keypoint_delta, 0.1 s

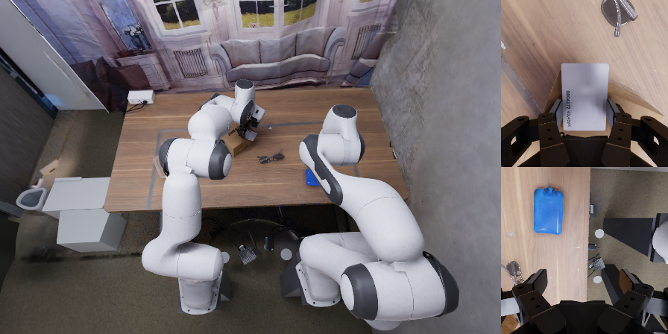R 266 945 504, -1 100 -5, 6 -5 -100, 85. L -27 1138 821, -1 100 0, -43 -1 -90, 50. Camera 1245, 0 88 48, 100 0 0

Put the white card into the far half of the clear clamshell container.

L461471482517500535484500462
